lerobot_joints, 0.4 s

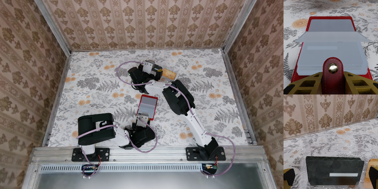R joints 42 141 100 4 69 32, 513 -45 86, 84 -50 -21, -50 -86 5, 94. L joints -78 106 30 29 -55 -41, 197 15 18, 88 -22 -42, -24 -97 -1, 21. Camera -166 -1 954, 49 3 -87, 0 -100 -3
{"right_j1.pos": 42.3, "right_j2.pos": 140.6, "right_j3.pos": 99.7, "right_j4.pos": 4.3, "right_j5.pos": 69.4, "right_j6.pos": 31.9, "right_grip.pos": 100, "left_j1.pos": -78.4, "left_j2.pos": 106.1, "left_j3.pos": 29.7, "left_j4.pos": 29.4, "left_j5.pos": -55.2, "left_j6.pos": -40.7, "left_grip.pos": 22}

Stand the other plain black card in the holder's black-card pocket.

{"right_j1.pos": 46.9, "right_j2.pos": 134.5, "right_j3.pos": 100.2, "right_j4.pos": -10.1, "right_j5.pos": 73.8, "right_j6.pos": 41.5, "right_grip.pos": 100, "left_j1.pos": -78.4, "left_j2.pos": 106.1, "left_j3.pos": 29.7, "left_j4.pos": 29.4, "left_j5.pos": -55.2, "left_j6.pos": -40.7, "left_grip.pos": 0}
